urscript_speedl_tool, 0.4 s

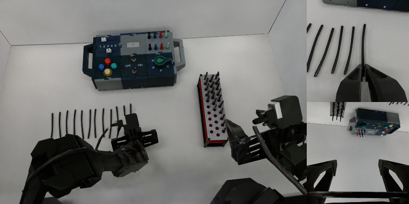R 188 545 218, -30 57 77, -95 -6 -32, 71. L -91 901 325, -16 67 72, 98 1 20, 3. Camera 931, -2 90 43, 100 2 0

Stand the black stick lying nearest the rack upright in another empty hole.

speedl(in_tool([0.000, 0.000, 0.000, 0.00, 0.00, 0.00]), a=5) # right
rq_move(0) # right
speedl(in_tool([0.050, 0.028, -0.055, -0.23, -0.12, -0.37]), a=5) # left
rq_move(255) # left
